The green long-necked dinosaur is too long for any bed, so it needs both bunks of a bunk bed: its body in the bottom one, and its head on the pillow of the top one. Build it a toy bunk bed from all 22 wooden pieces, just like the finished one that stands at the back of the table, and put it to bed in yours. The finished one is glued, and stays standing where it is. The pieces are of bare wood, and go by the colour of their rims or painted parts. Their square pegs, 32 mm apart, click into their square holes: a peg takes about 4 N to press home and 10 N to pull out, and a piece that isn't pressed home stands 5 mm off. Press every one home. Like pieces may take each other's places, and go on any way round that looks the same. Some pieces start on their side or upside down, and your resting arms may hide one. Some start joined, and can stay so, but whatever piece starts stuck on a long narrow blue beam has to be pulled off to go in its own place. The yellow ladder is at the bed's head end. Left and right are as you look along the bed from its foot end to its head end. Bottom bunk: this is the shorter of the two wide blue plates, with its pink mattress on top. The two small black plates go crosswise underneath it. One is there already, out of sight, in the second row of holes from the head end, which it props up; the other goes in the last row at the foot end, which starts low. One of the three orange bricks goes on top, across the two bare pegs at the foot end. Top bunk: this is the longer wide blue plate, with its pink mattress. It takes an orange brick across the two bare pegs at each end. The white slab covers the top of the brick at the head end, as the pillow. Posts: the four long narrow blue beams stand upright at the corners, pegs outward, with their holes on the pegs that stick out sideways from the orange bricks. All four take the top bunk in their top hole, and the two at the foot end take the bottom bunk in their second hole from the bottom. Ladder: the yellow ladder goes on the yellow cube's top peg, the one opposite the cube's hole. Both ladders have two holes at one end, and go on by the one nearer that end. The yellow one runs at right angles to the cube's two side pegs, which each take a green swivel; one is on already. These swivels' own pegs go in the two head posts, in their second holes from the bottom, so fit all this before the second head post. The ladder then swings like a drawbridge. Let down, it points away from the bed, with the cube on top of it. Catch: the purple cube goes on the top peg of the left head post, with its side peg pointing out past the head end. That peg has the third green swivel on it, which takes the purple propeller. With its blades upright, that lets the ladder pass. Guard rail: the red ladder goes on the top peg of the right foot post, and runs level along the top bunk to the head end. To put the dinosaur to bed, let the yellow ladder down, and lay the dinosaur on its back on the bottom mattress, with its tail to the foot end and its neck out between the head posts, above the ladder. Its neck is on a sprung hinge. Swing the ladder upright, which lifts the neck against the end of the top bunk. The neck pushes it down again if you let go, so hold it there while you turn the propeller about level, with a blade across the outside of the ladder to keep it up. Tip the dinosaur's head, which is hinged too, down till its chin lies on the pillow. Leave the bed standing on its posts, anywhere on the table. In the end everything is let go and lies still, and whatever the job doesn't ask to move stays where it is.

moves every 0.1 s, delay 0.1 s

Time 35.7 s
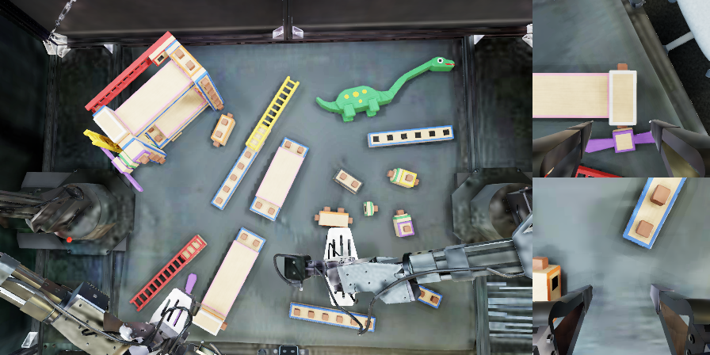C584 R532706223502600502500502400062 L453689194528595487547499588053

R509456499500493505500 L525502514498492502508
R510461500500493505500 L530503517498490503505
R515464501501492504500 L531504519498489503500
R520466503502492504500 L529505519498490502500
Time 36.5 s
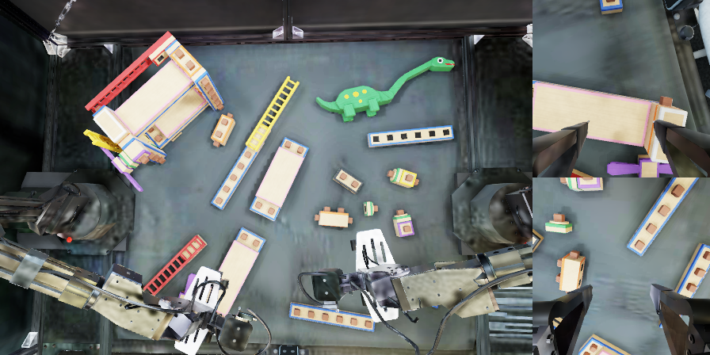C584 R542681224492600503516504401062 L469690204526596487530505595060

R525469507502492504500 L531505524498491501500
R518479505502494502500 L523503518498493501500
R519481505501495502500 L524504519498494500500
R522479507500495503500 L528504522498494499500
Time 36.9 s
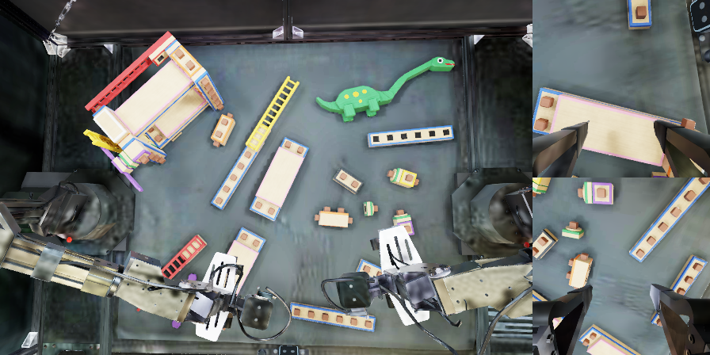C584 R549672226488599503523506403062 L477691210526596487522507597060

R526473509500495505500 L534504528498492498500
R520481507500496503500 L527504524499493499500
R521483508499497503500 L526504523499495498500
R524482509498498504500 L528504524499496497500
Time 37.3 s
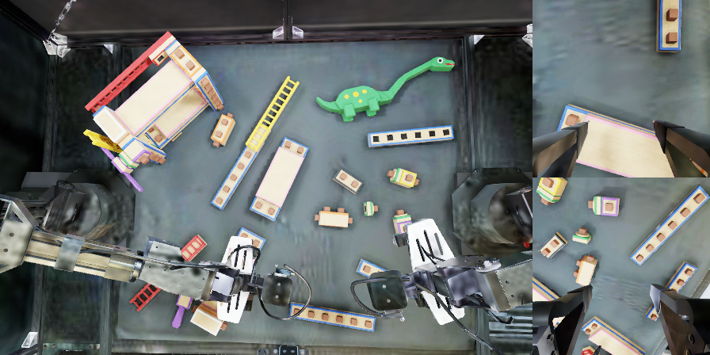C584 R556663228482598502528507404062 L486693218529595488515508599060

R527478511497498505500 L533504529499495496500
R520485509498499503500 L526503524499496497500
R521486509496501504500 L527502524500497495500
R525485509495502505500 L529503525501499494500
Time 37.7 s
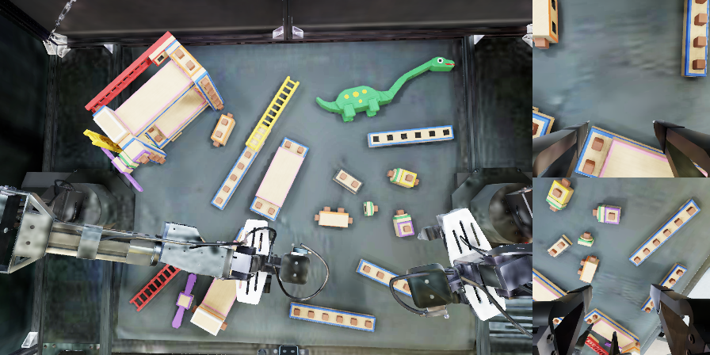C584 R564656231475597498529505405062 L494694225533594489511508599060

R529481511493503506500 L533503530501498493500
R521487508495502504500 L525502526501498495500
R510496504 L525501527501498494500
R502502501 L527502528502499494500
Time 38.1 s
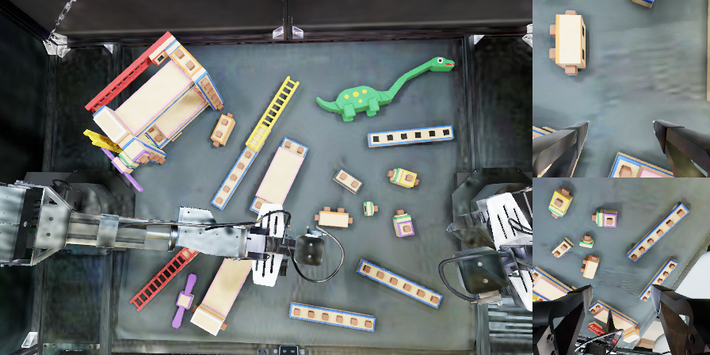C584 R572649234467594492527501404062 L503695233539592490511506599060

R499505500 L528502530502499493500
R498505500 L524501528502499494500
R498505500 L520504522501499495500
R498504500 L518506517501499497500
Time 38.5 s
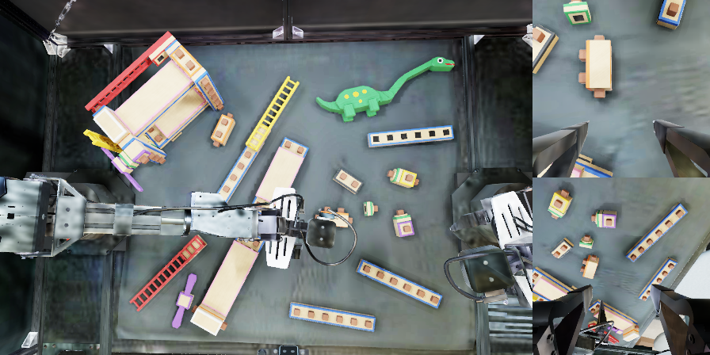C584 R573649234467594491527500404062 L511696242545589493511502599060

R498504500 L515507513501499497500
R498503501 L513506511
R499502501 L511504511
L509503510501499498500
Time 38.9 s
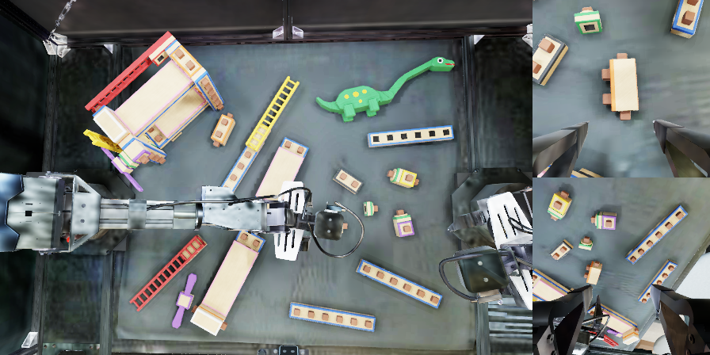C584 R573650234469595492527500404062 L515699245547588494511501599060

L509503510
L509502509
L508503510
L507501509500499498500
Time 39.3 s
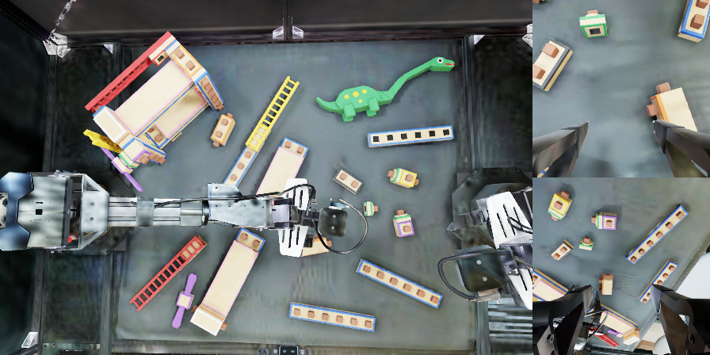C584 R573650234469595492527500404062 L517701247547588494511500599060

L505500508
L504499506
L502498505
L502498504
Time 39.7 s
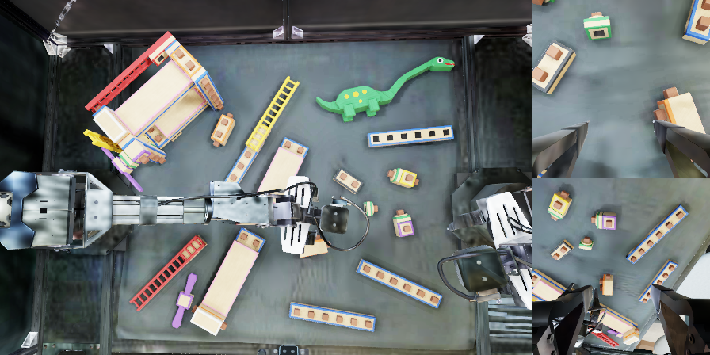C584 R573650234469595491527500404062 L518701248548588495511500599060

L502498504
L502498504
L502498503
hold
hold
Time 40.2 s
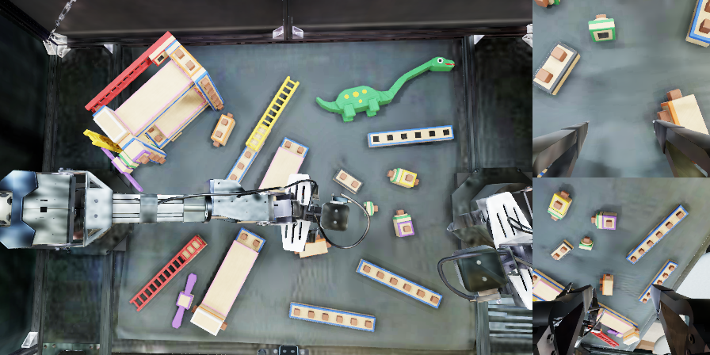C584 R573650234469595491527500404062 L519701249549587495510500600060

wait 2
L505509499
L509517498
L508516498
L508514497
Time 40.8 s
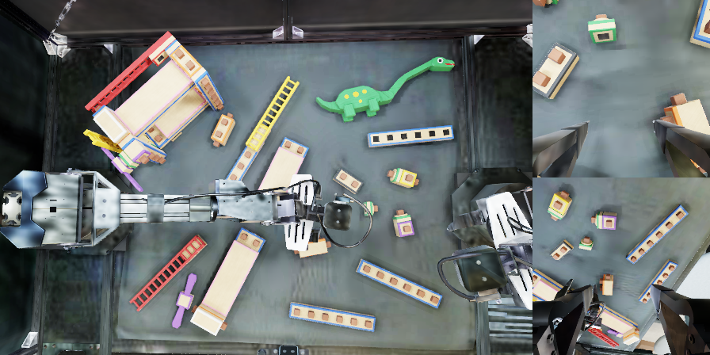C584 R573650234469595491527500404062 L521704249549587495510500600060

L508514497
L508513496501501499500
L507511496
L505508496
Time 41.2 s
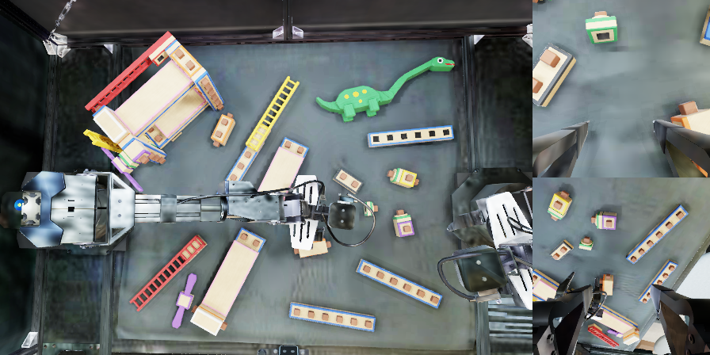C584 R573650234469595491527500404062 L523709249549587496510500600060

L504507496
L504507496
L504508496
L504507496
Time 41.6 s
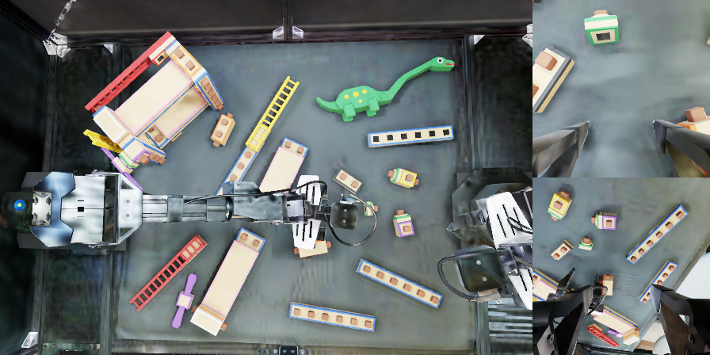C584 R573650234469595491527500404062 L525711249549587496509500600060

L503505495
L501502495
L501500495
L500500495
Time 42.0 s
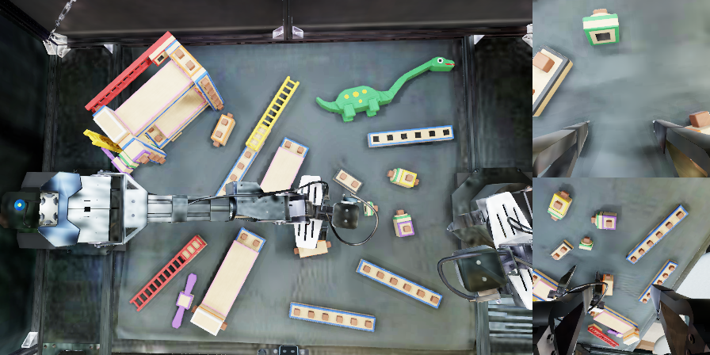C584 R573650234469595491527500404062 L526712249550587496510499600060

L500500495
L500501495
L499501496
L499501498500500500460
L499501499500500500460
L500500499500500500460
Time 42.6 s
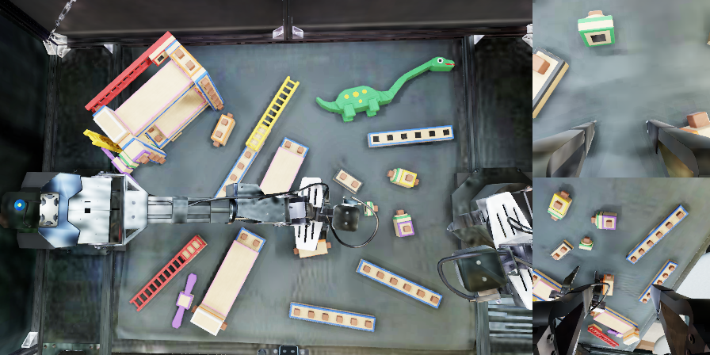C584 R573650234469595491527500404062 L526712248550587496510499599028

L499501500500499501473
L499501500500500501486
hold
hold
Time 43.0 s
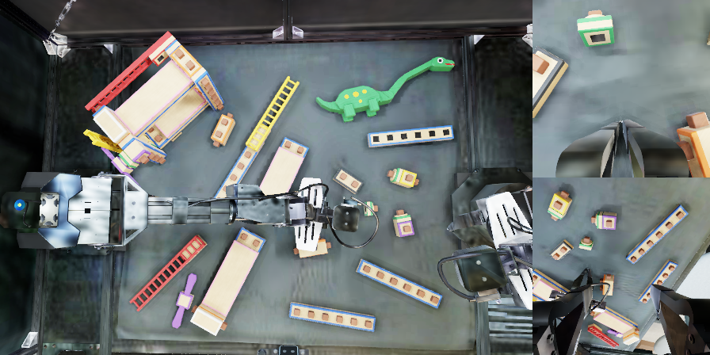C584 R573650234469595491527500404062 L526712248550587496510499600000

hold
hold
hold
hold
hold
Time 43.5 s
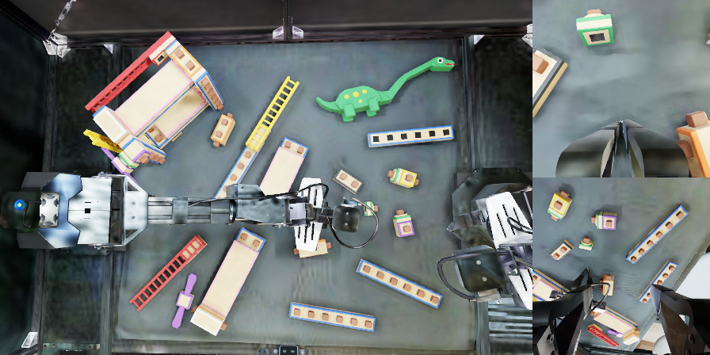C584 R573650234469595491527500404062 L525712248549587496510499599000

L500500500500500500524
L500500500500500500524
L500500500500500500517
hold
hold
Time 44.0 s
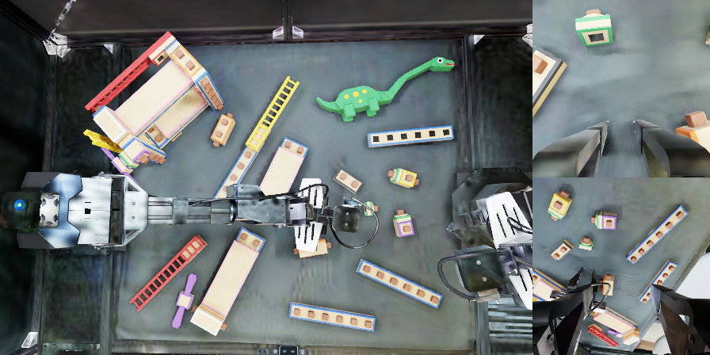C584 R573650234469595491527500404062 L526712248549587495510499599023

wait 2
R487508499500501502500 L497493500
R474516497500502504500 L493486501
R475516498500502504500 L492484501
R474519498500503505500 L491478501
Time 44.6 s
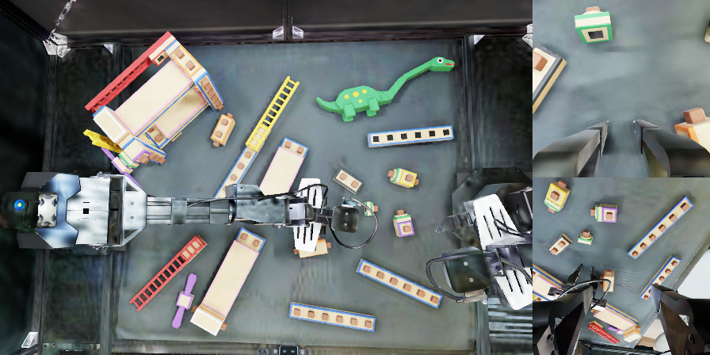C584 R568653233466594491526501404062 L524712248548587495510500599023

R471522499499503506500 L489474502
R468525499499503506500 L487472502
R468527500499503507500 L483470503499499500500
R468528500500503507500 L479468504499498501500
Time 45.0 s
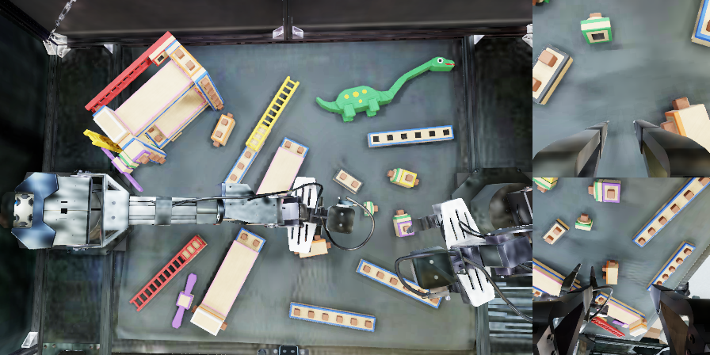C584 R557661232460591492524502403062 L521705248548587495511500599023

R469528500500503508500 L477466505499497501500
R471529501499503508500 L473466507498496502500
R472530502499503509500 L469466508497495504500
R473530502498503509500 L467467509497494505500
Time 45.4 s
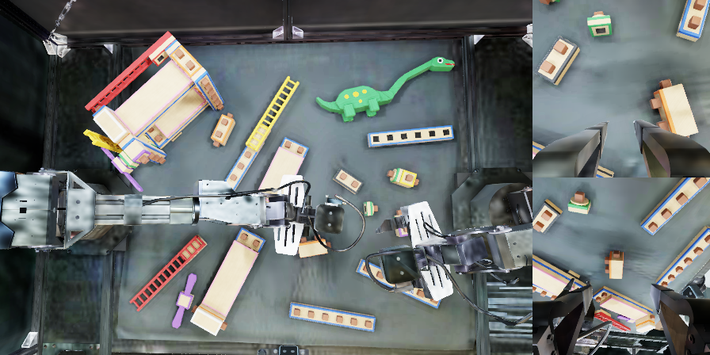C584 R547671232452587492521503402062 L513694248546589495509501600023

R483519501499502506500 L477477506497495503500
R485519501499501507500 L476480505497496503500
R485524501498501507500 L471479505497495504500
R482529502497502509500 L466474506497494505500
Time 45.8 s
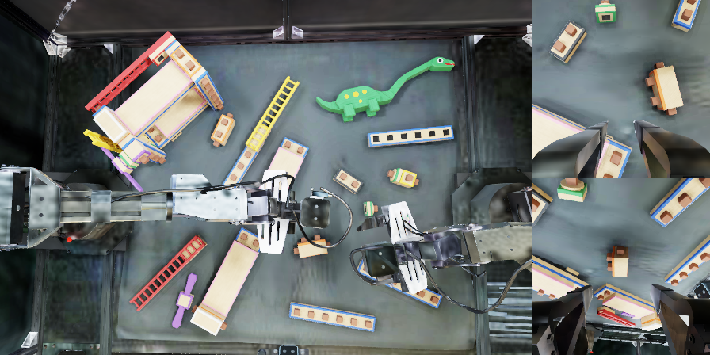C584 R539682232444582492519503402062 L503685249542591493505505600023

R488519502498502506500 L476481506498495504500
R491517501498501507500 L475483505498496504500
R492520501498501507500 L469482504498496504500
R491525502497501509500 L464477505497495504500
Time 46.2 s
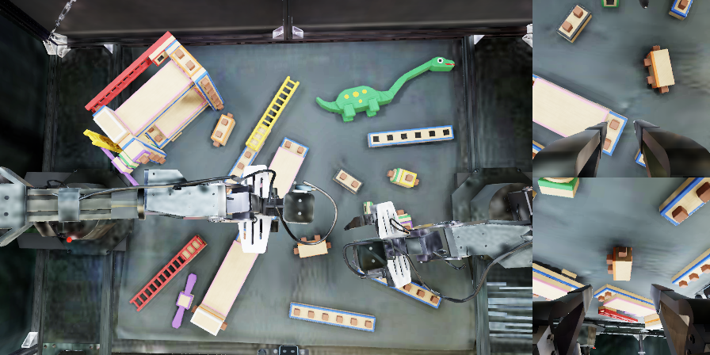C584 R535689232438578491518502402062 L496678249538592493501507600023

R495517502498501506500 L474485504498496503500
R493516501498501505500 L473487503499497503500
R490519499498500505500 L469485502499498504500
R487523498498500505500 L463480502499498504500
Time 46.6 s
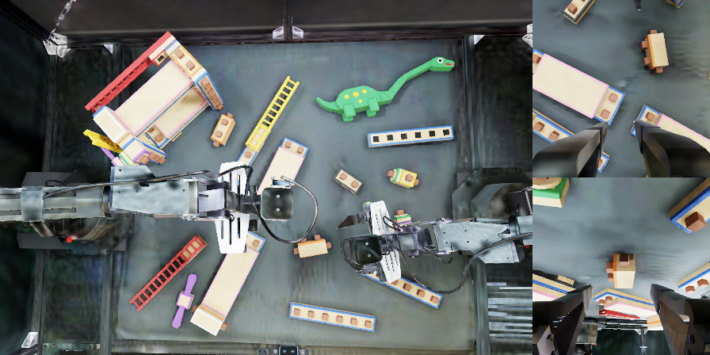C584 R532696233433574490517501401062 L486671249535593492499509600023

R491514499498500504500 L474487502499498503500
R496505500 L473489502500498503500
L468489502501498503500
L462484502501499503500
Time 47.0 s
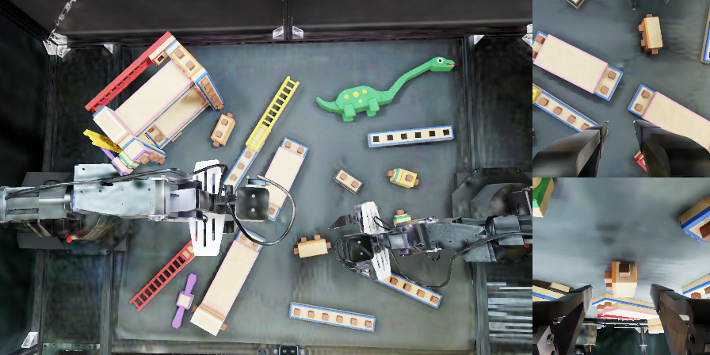C584 R529701232431571488517501401062 L475664249533594492498509600023

R502499501 L473491501
R501498501 L472493500501500502500
R500497500 L467493501502500502500
R500497499 L461489500502501502500
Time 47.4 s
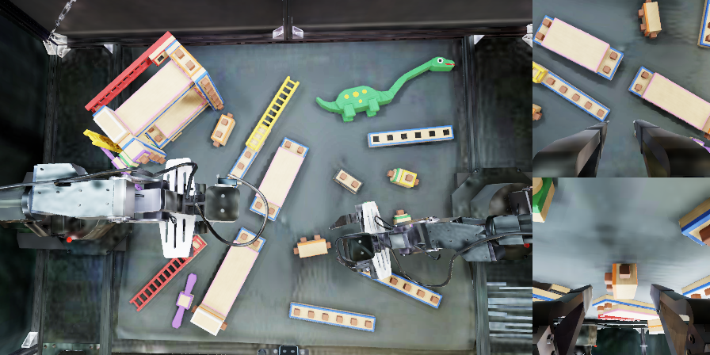C584 R530702232431571488517500401062 L465659249533594494498507600023

L473494500
L472496500501501503500
L467496501502501503500
L463495501503501502500
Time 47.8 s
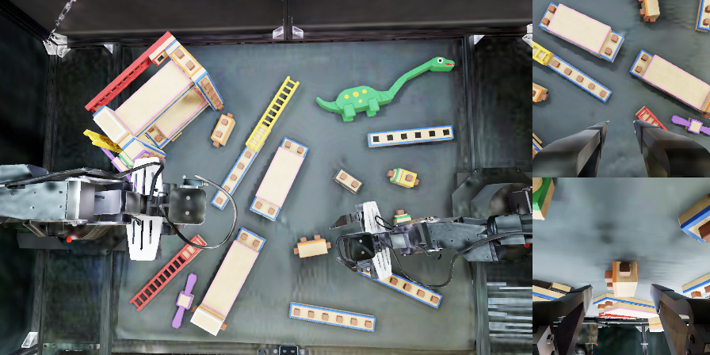C584 R530701232430571488516500401062 L454654249532594495500506600023

L473499500503501502500
L477502501502501502500
L479503501502501503500
L480503502502501503500
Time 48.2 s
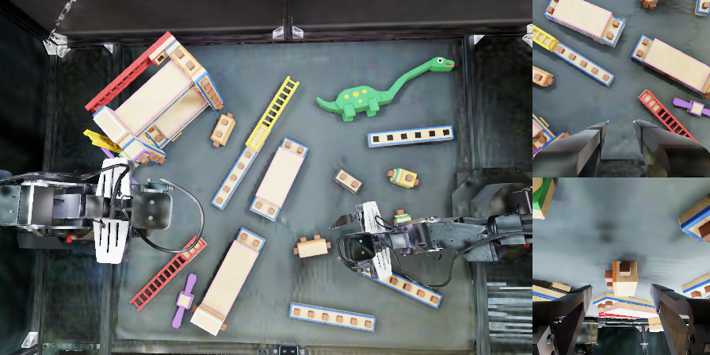C584 R530701232430571488516500401062 L445651249533594497501503600023

L484504502502500503500
L487505501
L489506500501500503500
L491506501
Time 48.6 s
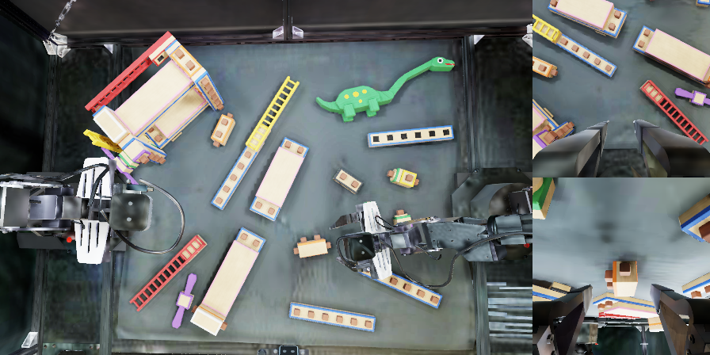C584 R530701232430571488516500401062 L440650250534594498503501600023

L492506501501500503500
L492506501
L492506501
L495506501
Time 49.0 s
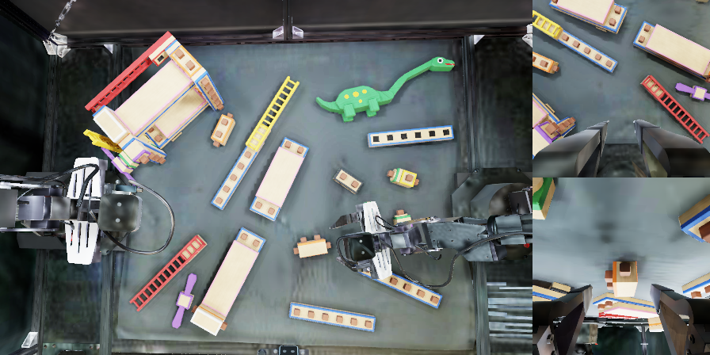C584 R530701232430571488516500401062 L437650250534594499503500600023

L497507501
L500507501
L500508500
L500508500
L500507501
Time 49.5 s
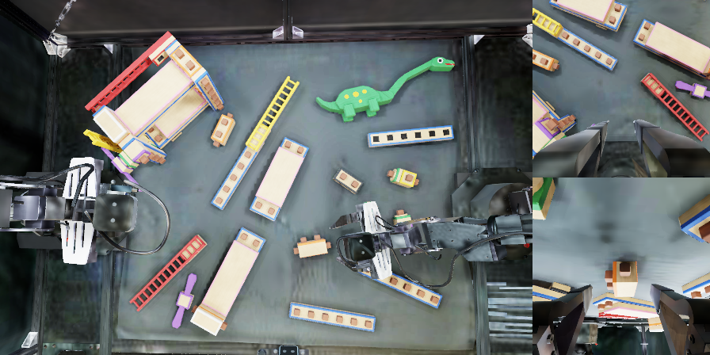C584 R530701232430571488516500401062 L436650250534594499503500600023

L501506501
L501505500
L501503500
hold
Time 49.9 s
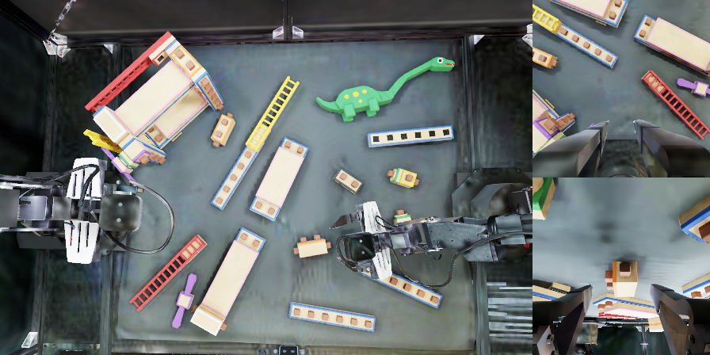C584 R530701232430571488516500401062 L436651250531595499503500600023

hold
hold
R491507499
R486515498
R485513498
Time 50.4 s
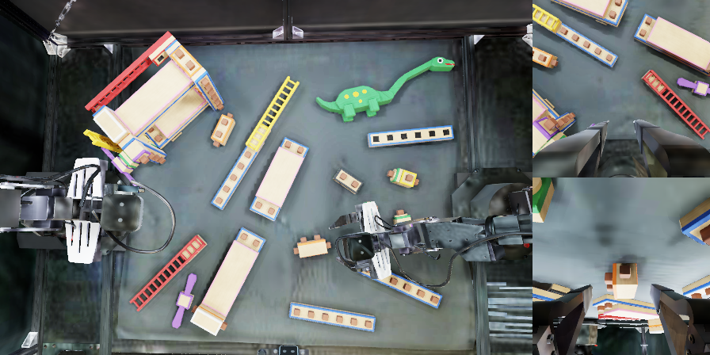C584 R529704232431571488517500401062 L436651250531595499503500600023

R485510498
R485509498
R486509498
R487507498
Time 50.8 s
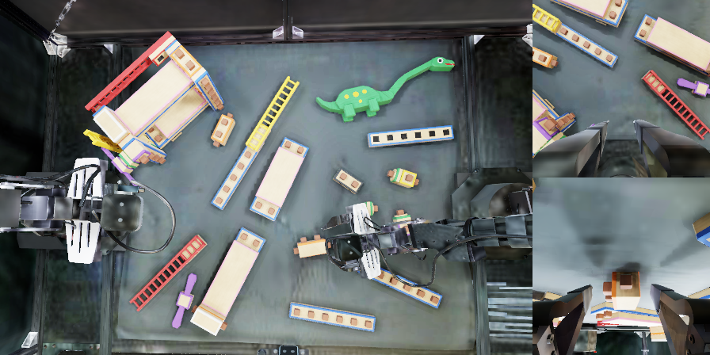C584 R525708232431571489516500401062 L436651250531595499503500600023

R489505498
R490504498
R490504498
R490504498
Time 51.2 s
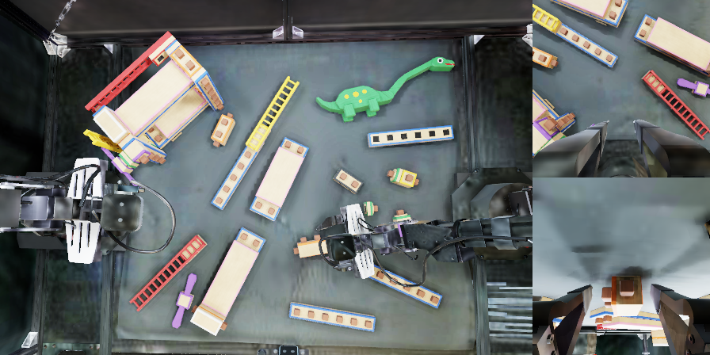C584 R523710231431571489516500401062 L436651250531595499503500600023

R490504498
R492502498
R493500498
R495499498
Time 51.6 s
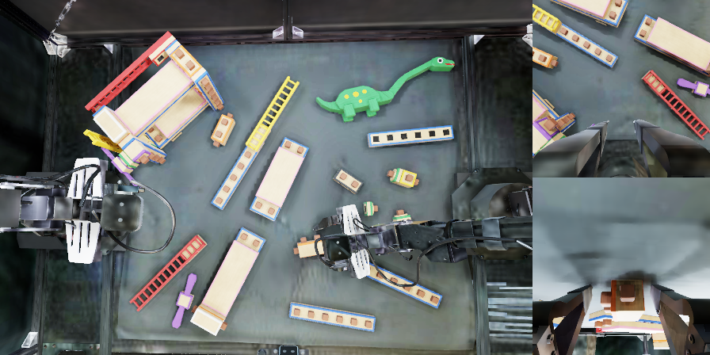C584 R521712231431571489516500401062 L436651250531595499503500600023

R495499498
R496498498
R496498498
R497498499
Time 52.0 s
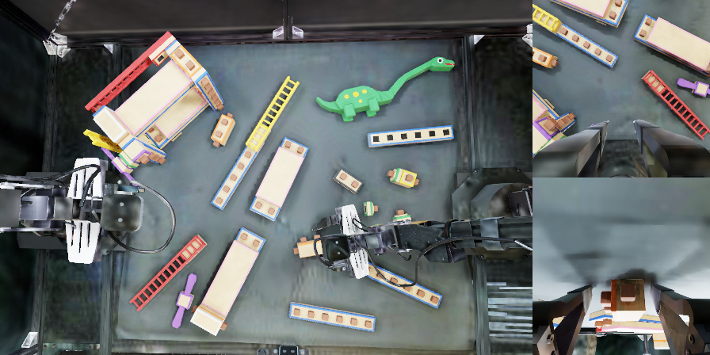C584 R521711231431571489516500401062 L436651250531595499503500600023

R498499499500500500460
R499500499500500500460
R500500500500500500460
R500501500500500500460
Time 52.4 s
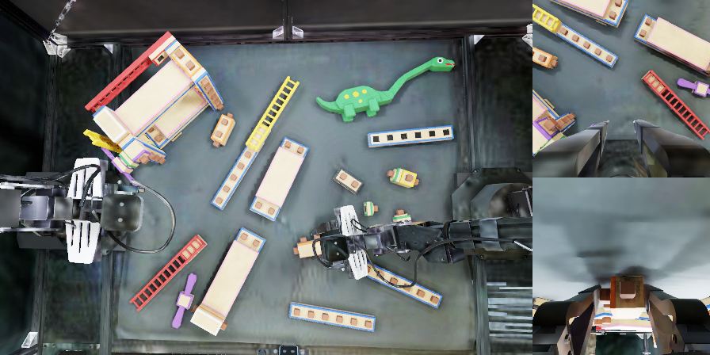C584 R520711231430571489516500401042 L436651250531595499503500600023

R500501500500500500460
R500501500500500500460
hold
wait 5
R500491500 L508503491494496499532
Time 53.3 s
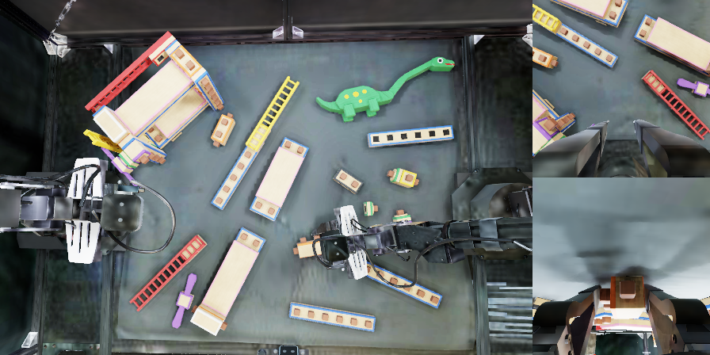C584 R520711231430571489516500401042 L436651250531595499503500600023

R500482499 L516505481487492499532
R498469500500499501490 L521507477482488500520
R494460500500499504490 L522507477481487501500
R482460502501497511490 L523506480481486502500
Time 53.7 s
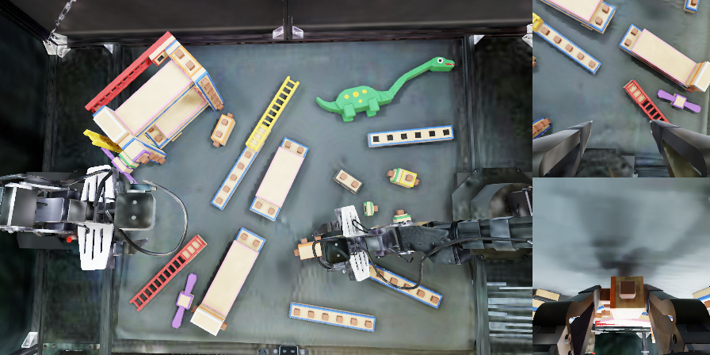C584 R520706230431571488517500401042 L441653244533594488493515599054

R471464504501496518490 L522505480481486502500
R466468504500495522490 L523503481481485502500
R466471503499495523490 L523502483481484502500
R470474501498494522490 L522501485482484502500
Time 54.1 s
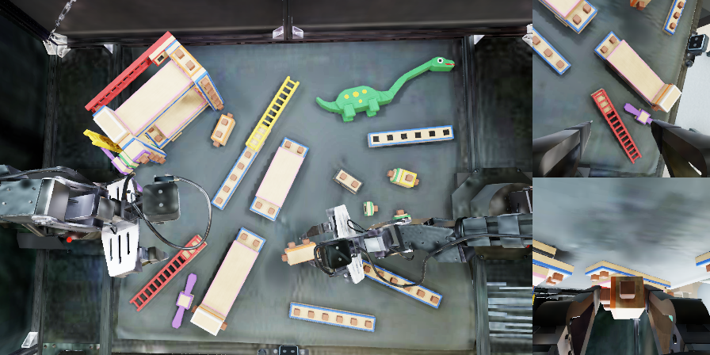C584 R511695229419557483523504403042 L449655236534590472475537590055

R473475499498493522490 L522501487482485502500
R477474498498492522490 L522500488482485502500
R480474498497492521490 L523500489483484503500
R484473496496491521490 L523499491483484503500
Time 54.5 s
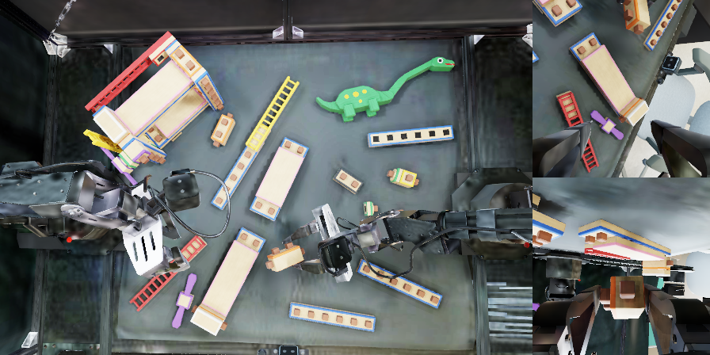C584 R503688228410535474531508405042 L457655231538584460458553573055

R488473496496491521490 L522498492483484503500
R493473496495491521490 L523498495483483503500
R496473495494491520490 L523498496483483503500
R501473497493490520490 L522498497483484504500
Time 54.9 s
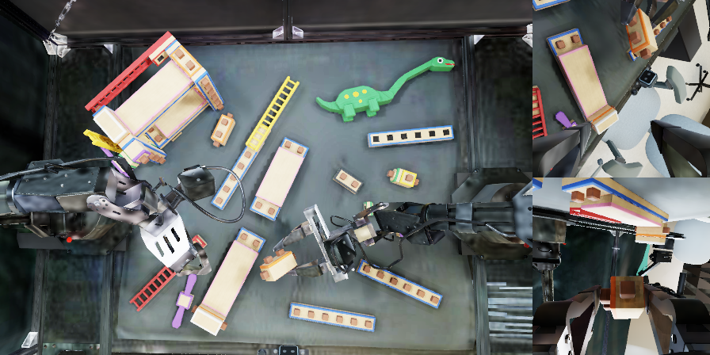C584 R499680224409511461540511409042 L466656228542577452442564551055

R504474497493490519490 L522498499484484504500
R508474498492490519490 L522498500484484504500
R511476499491490518490 L523498502484483504500
R508483501494493512490 L522499503484483505500
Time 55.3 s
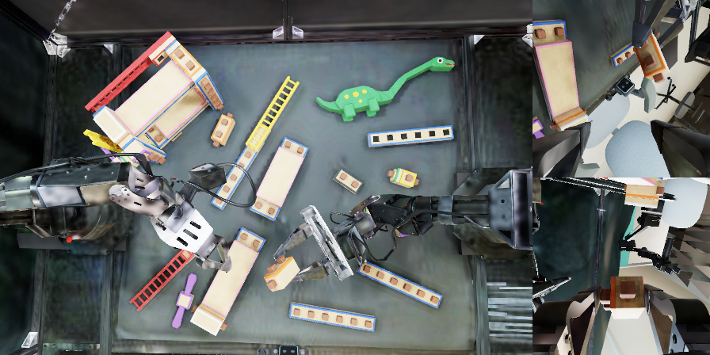C584 R502672222416484448550513415042 L475656228549568446430568522055

R504491504497497506490 L522499504484483505500
R501495505 L522499506484483504500
R500497505 L522499507484483504500
R499497506 L521500510484483505500
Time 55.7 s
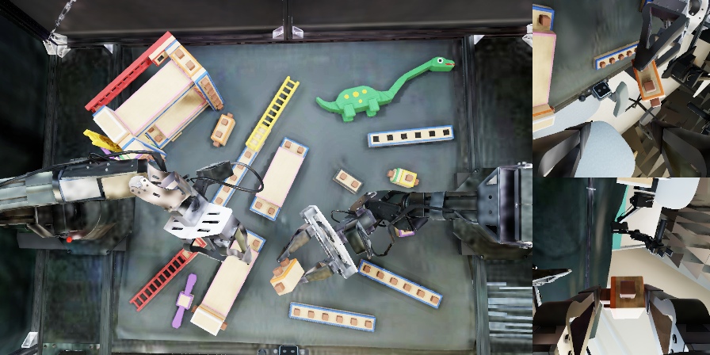C584 R503670221419479445553514416042 L482657229555562444424565497055

R499497505 L520500510485484505500
R500498504 L513498508490488503500
R500498502 L510499503494492501500
R500498502 L510500500495495500500
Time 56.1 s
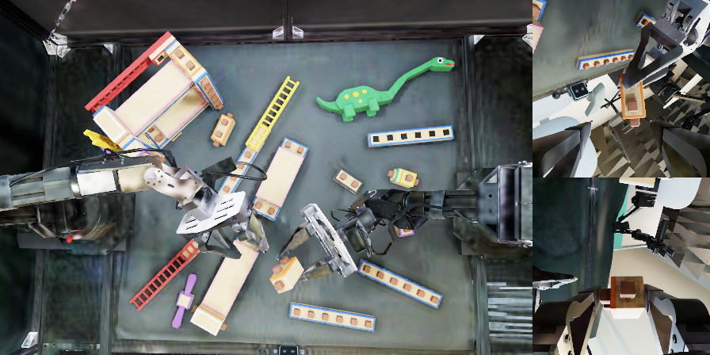C584 R503670222418479446552514416042 L489658232561557446423558473055

R500498501 L509502498496496500500
R500498501 L508501497497497500500
L506500496497498500500
R500498500 L506499496497498500500
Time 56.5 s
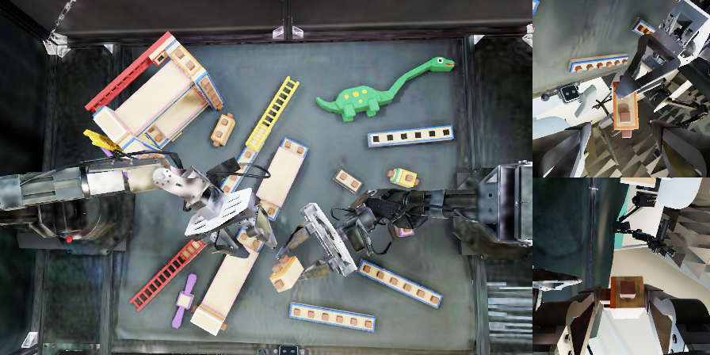C584 R503670223418479446552513416042 L492660232563556447423555467055

L506498496497498500500
L506497496498498499500
L504495497
L502494498
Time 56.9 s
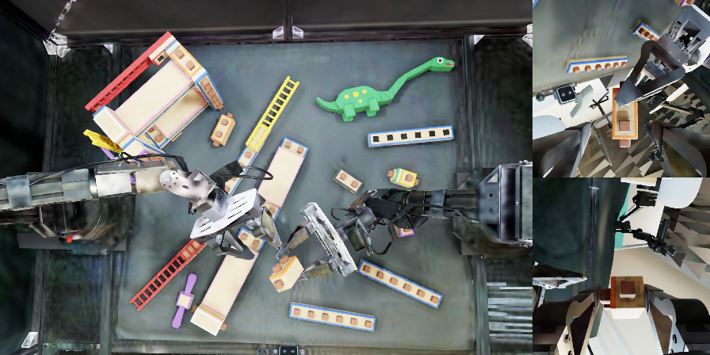C584 R503670223418478447552513416042 L494662232564556447424554464055

L501493498
L500493498
L500493498
L500493497
L500493498
